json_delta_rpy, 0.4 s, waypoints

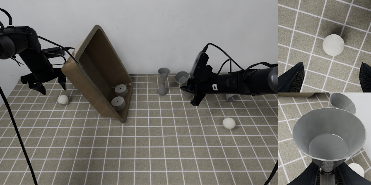R 462 -141 96, 59 53 -61, 80 -44 40, 17. L 464 338 101, 14 4 -99, 26 -96 -1, 65. Camera 17 20 535, 69 1 -72, -1 -100 -3

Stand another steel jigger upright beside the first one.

{"right": {"position": {"x": -7.9, "y": 68.9, "z": -25.3}, "rotation": {"roll": 21.3, "pitch": 15.3, "yaw": 6.6}, "grip": 0.00}, "left": {"position": {"x": 0.0, "y": 0.1, "z": 0.1}, "grip": 0.66}}
